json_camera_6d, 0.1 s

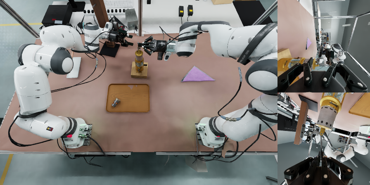R 8 -320 739, -100 -8 2, -8 100 -6, 5. L -51 -389 826, 96 27 -12, -2 -35 -94, 68. Camera 935, -1 -35 -94
{"right": {"position": [0.008, -0.320, 0.739], "rotation": [0.014, 0.061, 0.998, -0.078, 0.995, -0.060], "gripper": 0.005}, "left": {"position": [-0.051, -0.389, 0.826], "rotation": [0.292, -0.899, 0.326, -0.018, -0.346, -0.938], "gripper": 0.068}}

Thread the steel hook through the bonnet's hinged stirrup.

{"right": {"position": [0.012, -0.305, 0.740], "rotation": [0.026, -0.157, 0.987, -0.109, 0.981, 0.159], "gripper": 0.000}, "left": {"position": [-0.051, -0.389, 0.826], "rotation": [0.292, -0.899, 0.328, -0.017, -0.348, -0.938], "gripper": 0.068}}
